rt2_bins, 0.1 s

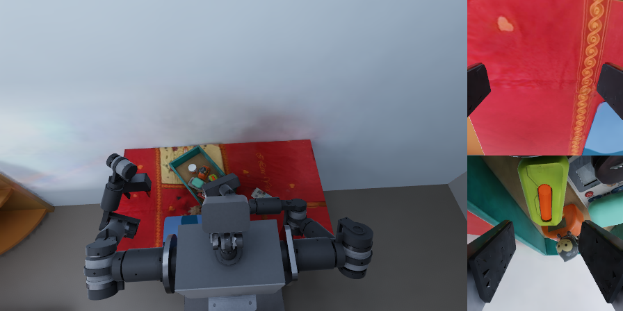R 437 59 81, 65 26 -71, -37 93 0, 49. L 372 416 91, -2 0 -100, 3 -100 0, 86. Camera -168 -16 1268, 53 -2 -85, -6 -100 -2

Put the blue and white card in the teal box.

0 120 113 130 127 132 140 91 128 128 128 128 128 128 0
